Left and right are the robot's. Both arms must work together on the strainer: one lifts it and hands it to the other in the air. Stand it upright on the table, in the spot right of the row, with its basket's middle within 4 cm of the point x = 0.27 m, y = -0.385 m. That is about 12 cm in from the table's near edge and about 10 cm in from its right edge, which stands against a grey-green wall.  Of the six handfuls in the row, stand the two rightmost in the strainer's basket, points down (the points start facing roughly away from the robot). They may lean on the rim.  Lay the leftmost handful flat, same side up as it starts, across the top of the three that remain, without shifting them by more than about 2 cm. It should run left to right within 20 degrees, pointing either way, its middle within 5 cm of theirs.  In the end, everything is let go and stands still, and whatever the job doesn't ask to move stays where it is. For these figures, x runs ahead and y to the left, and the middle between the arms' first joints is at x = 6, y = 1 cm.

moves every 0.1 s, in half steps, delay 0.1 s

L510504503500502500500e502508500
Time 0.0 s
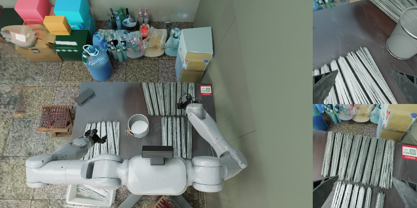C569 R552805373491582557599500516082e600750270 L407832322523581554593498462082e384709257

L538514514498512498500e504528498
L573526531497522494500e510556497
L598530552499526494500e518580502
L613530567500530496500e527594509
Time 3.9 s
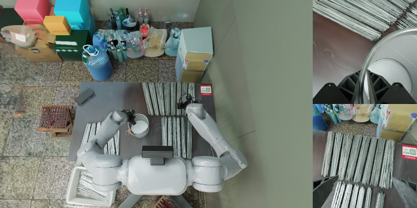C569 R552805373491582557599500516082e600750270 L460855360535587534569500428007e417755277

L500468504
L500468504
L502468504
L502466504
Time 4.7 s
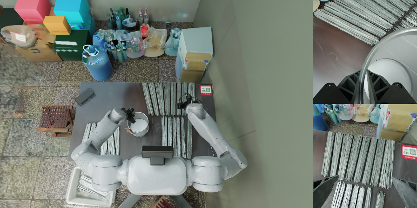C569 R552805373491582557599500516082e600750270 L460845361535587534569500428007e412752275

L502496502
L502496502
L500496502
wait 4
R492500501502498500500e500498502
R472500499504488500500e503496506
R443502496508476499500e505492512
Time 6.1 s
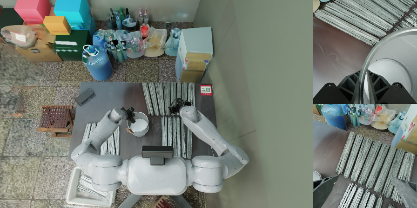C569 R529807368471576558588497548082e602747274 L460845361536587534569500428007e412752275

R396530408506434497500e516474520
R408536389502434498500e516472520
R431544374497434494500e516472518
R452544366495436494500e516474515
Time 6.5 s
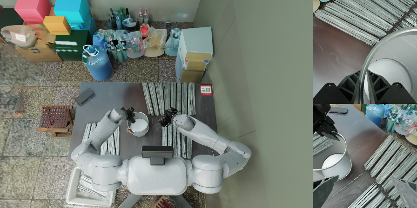C569 R509814345447576539555495584082e605742278 L460845361536587534569500428007e412752275

R475540372493444495500e515476511
R490536384493454495500e513478509
R501528411493464495500e509484507
R505516447496478496500e505490506
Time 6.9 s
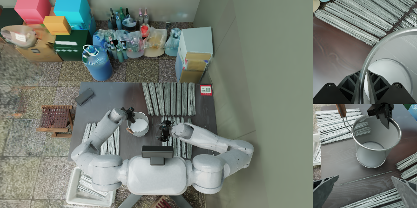C569 R505822321440579515522499597082e607738280 L460845361536587534569500428007e412752275

R504504483500494498500e502494502
hold
hold
hold
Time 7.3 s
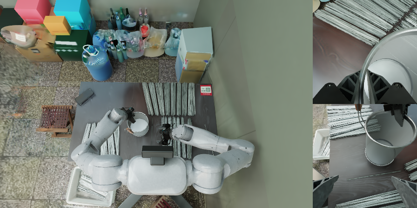C569 R505822319440579513519498598082e608737280 L460845361536587534569500428007e412752275

hold
L510500501e502500502
L532500501500506496494e507502511
L566498499499514492494e513502525
L594494498501518488494e520500536
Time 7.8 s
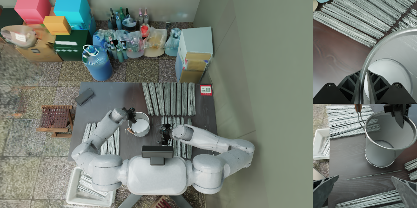C569 R506822319440579513520498598082e608737280 L466845361539586532566498425007e413752278

L614492494501524486494e523496546
L624490489499528488494e530494557
L627488485499532490494e533488565
L623484482501534490494e535482569
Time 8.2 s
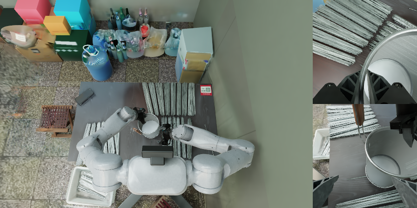C569 R506822319440579513520498598082e608737280 L491843358553582523551491414007e418750288

L608486479501536494494e537474571
L588490479504536500494e539468570
L567492483504536504494e539462570
L543496490505534508494e539456566
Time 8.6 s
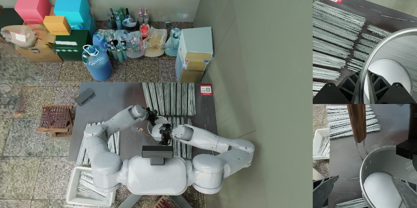C569 R506822319440579513520498598082e608737280 L510841352560580509528490404007e425745301

L522496502507530509494e537452563
L505496510507526511494e534450555
L488498517507524513494e531452547
L480498522509520513494e526456540
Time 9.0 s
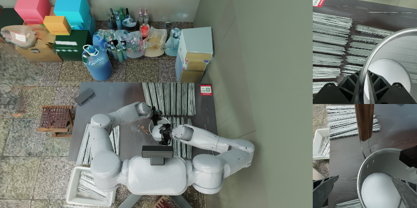C569 R506822319440579513520498598082e608737280 L512841352556583501509495401007e432736312

L477496527509514513494e521462530
L480496524507510511494e516470522
L488496517505506506494e511482513
L495498509e505492506
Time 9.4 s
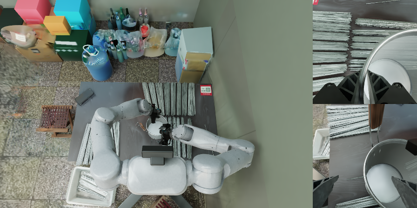C569 R506822319440579513520498598082e608737280 L509840356550586501502500400007e435730317

L496500504
hold
hold
hold
hold
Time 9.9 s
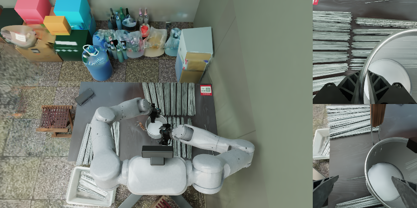C569 R506822319440579513520498598082e607738281 L508840356550586501502500400007e435730317

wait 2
R486520505e485514510
R457564512e453542529
R427594515502498502500e424562542
R428576507e429552535
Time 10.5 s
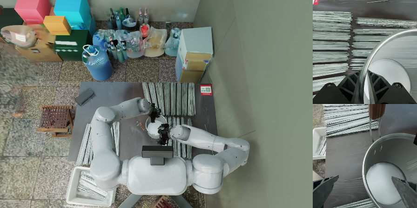C569 R500834321441579514520498598082e602742284 L508840357550587501502500400007e435730317

R458532502e462526518
R484506502
R496500502
hold
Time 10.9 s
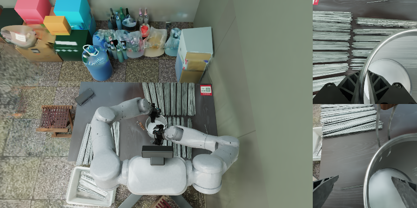C569 R495838322440579514519498598082e595747287 L508840357550587501502500400007e435730317

hold
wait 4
R500500500502500500460
R500500500502500500460
R500500498500500500460
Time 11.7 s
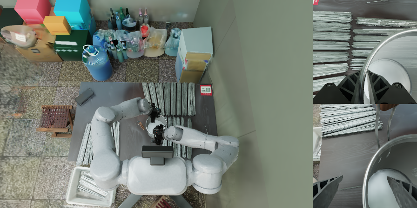C569 R495838322440579514519497598049e595747287 L508840357550587501502500400007e435730317

R500500498500500500460
R500500498500500500464
R500500498500500500480
R499500494498500500494 L500500504
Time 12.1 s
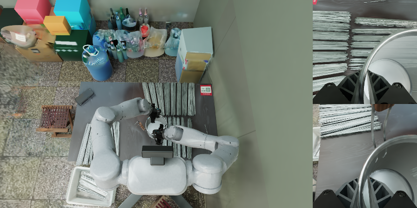C569 R495838323440579515520496598007e595747287 L508840356550587500501499400007e435730317

R499500494498500500494 L500500504
R499500494498500500494
R497500494
R498500496
R498500496
R498500496
R498500496
R498500496
R498500496
R498500496
R498500496
R498500496
R498500496
R498500496
R498500496
R498500496 L500498502500500500514
R498500496 L500498502500500500514
L500498502500500500511
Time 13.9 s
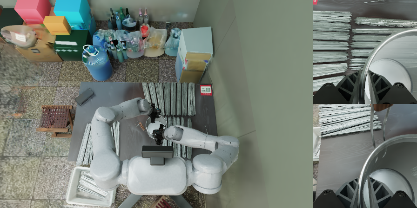C569 R495838322441579514520497598007e595747287 L508840357550587501502500400019e435730317

hold
hold
hold
hold
L498490498500500500507
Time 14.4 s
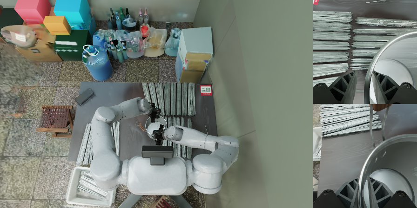C569 R495838322441579514520497598007e595747287 L508840357550587501502500400020e435729317

L494478499500500500507
L490474499500500500511
R500498504 L488476497500500502508
R503500506 L487476495498500502512
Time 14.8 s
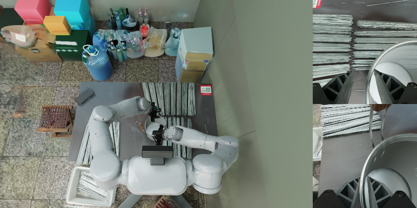C569 R494838321440579514519498598006e595747287 L508834357550586502502501400033e432726318

R503500506 L487478493498500502508
R503500506 L485478495498500502511
R502500504 L485478495498500500508
R502500504 L485478495498500500512
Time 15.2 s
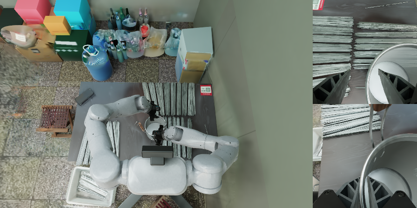C569 R494838321440579514519498598006e595747287 L506829357550586501501501400047e429722318

R502500504 L485478493498500502509
R502500504 L491488493498500502505
L493500493
L493506493
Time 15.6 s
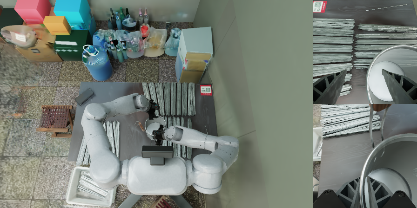C569 R494838321440579514519498598006e595747287 L506825357550586501501501400055e426720318

L493508493
L493508493
L493506493
L493506493
L495504494
L500504496
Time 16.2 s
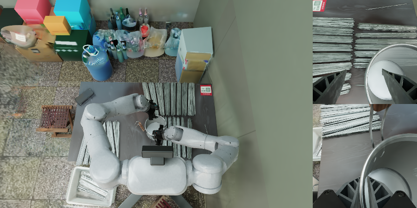C569 R495838321440579514519497598006e595747287 L505825357550587501502500400055e426720318

hold
hold
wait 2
L459498512500494502500e483486496
L371494535499476506500e446454485
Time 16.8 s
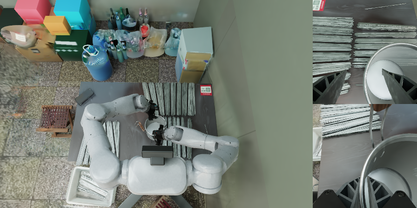C569 R495838321440579514519497598006e595747287 L503826356550587500503499400055e423717317

L298484553501460510500e419430472
L321482542503464510500e431438471
L415488517502484504500e468470483
L484494504
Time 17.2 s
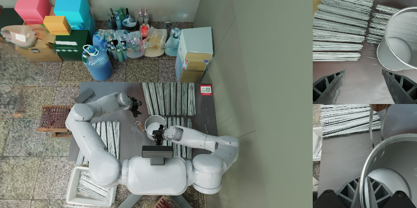C569 R495838321440579514519497598006e595747287 L472824364544589511524500403055e414710314

L502496502
L502498502
L502498502
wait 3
R498498504500502502495e500500498
R498492516501512506495e503502492
R499486532501526512495e506506481
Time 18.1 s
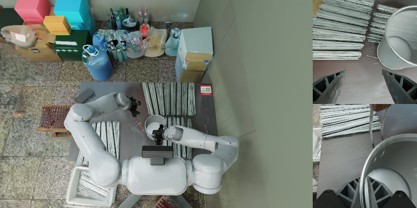C569 R494837324439578517523497597006e596747286 L473824364544589511524500403055e413709313

R507482546502538518495e509508471
R520480558500550520495e512508465
R545482572498562520495e514508458
R574488577498572520495e517508452
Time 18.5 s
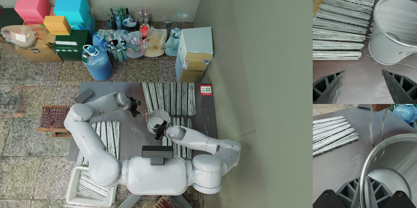C569 R499832338440568541557501582006e598749280 L473823364544589511524500403055e413709313

R610498575498580516495e519506448
R645510564495586511495e519502446
R675522545490590505495e518500444
R697532516486592501495e518496444
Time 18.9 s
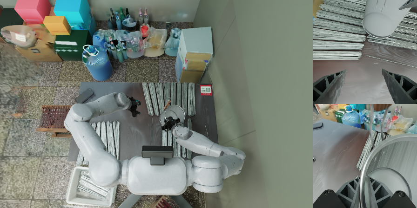C569 R528832355470565570594509532006e601749270 L473823364544589511524500403055e413709313

R707538483484590498495e519492446
R706540451481586494495e519490450
R694540426479580492495e517488454
R672534408479572492495e516488458
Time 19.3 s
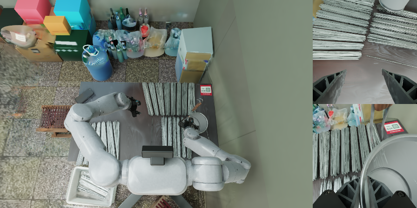C569 R571839348519574565594506466006e604748261 L473823364544589511524500403055e413709313

R643528403481564492495e512488465
R611520408481552492495e509488473
R577514426485536493495e508490479
R544508453492520497495e507492487
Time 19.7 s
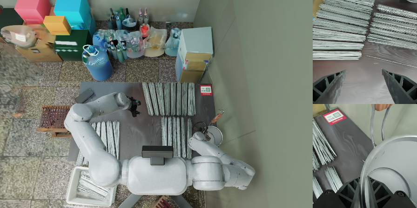C569 R595843331545578543574495432006e606746255 L473823364544589511524500403055e413709313

R516504478496506498495e503496494
R503502492
R500502496
R499502494
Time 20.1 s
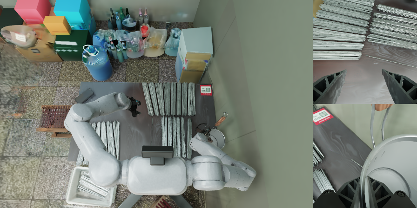C569 R597843329546579541571494430006e607745254 L473823364544589511524500403055e413709313

R499502494
R499502494
R500502496
hold
hold
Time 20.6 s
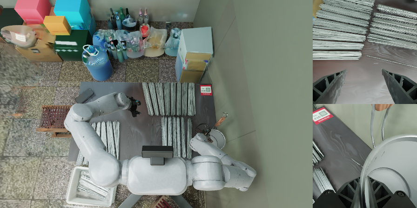C569 R597843329546579541572494430006e607745254 L473823364544589511524500403055e413709313

R500512498
R500524498
R498530498
R496530502
R496526504
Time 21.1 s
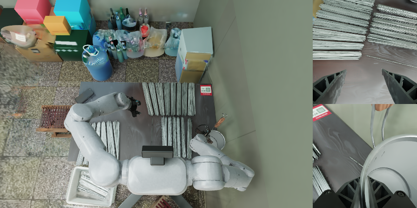C569 R598848328547579540572493431006e605747254 L473823364544589511524500403055e413709313

R496524502
R494522505
R494520505
R494512505500500502515
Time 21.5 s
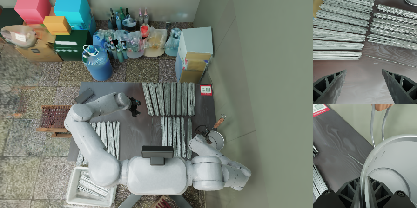C569 R597852328547579540572493431006e603750255 L473823364544589511524500403055e413709313

R496504502500500502515
R496502502500500502511
hold
hold
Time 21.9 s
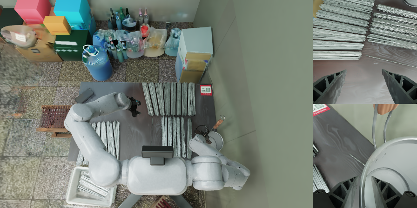C569 R597853329546579540572493431019e602750255 L473823364544589511524500403055e413709313

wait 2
R498490500500500500510
R498480498500500500510
R498474498500500500514
R499474494500500500510
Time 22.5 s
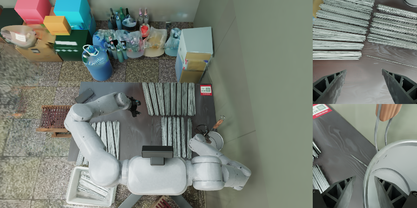C569 R596850329546579540572494430033e604749255 L473823364544589511524500403055e413709313

R497474494500500500513
R497474494500500500509
R496476496500500500505
R496476496
